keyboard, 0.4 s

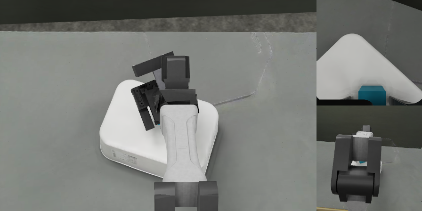R 10 957 449, -24 84 48, 91 2 42, 68. Camera 1063, 0 89 45, 100 0 0

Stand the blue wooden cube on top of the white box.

> d1 r18 s2 x2
